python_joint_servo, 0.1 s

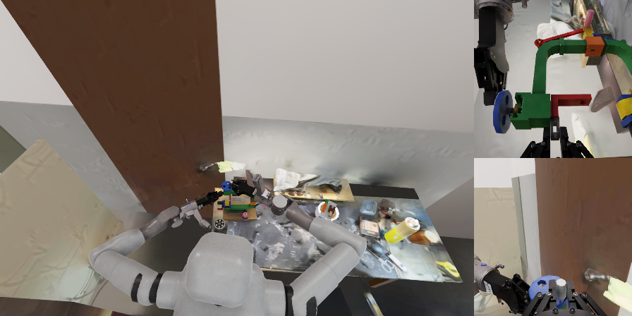R joints 87 52 -106 -102 81 -15 11, 496 15 302, 43 90 -6, 90 -43 -1, 13. L joints -40 60 68 -101 33 -14 17, 482 76 211, 57 -82 -2, -1 2 -100, 12. Camera -102 -39 1193, 65 4 -76, 8 -100 2
right.servo_j([1.526, 0.909, -1.858, -1.789, 1.411, -0.259, 0.191])
right.gripper.move(0.013)
left.servo_j([-0.701, 1.053, 1.190, -1.765, 0.581, -0.236, 0.305])
left.gripper.move(0.012)

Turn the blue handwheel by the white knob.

right.servo_j([1.528, 0.920, -1.861, -1.805, 1.405, -0.256, 0.182])
right.gripper.move(0.010)
left.gripper.move(0.000)
